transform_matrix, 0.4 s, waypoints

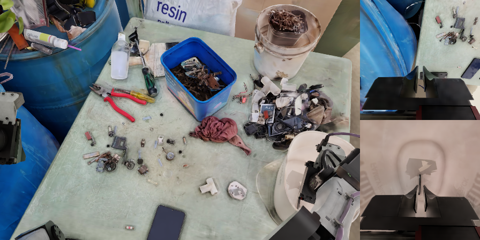R 216 -407 41, 40 -8 -91, -22 -98 -1, 14. L 190 327 181, 42 0 -91, 0 -100 0, 13. Camera -25 -88 815, 49 5 -87, 11 -99 0
right matrix: 0.890 -0.216 0.401 0.216 -0.200 -0.976 -0.081 -0.407 0.409 -0.008 -0.913 0.041; gripper: 0.014
left matrix: 0.910 0.004 0.416 0.190 0.005 -1.000 -0.001 0.327 0.416 0.003 -0.910 0.181; gripper: 0.013

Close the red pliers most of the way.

right matrix: 0.886 -0.110 0.451 0.219 -0.110 -0.994 -0.027 -0.390 0.451 -0.025 -0.892 0.198; gripper: 0.032
left matrix: 0.910 0.005 0.414 0.190 0.007 -1.000 -0.001 0.327 0.414 0.004 -0.910 0.181
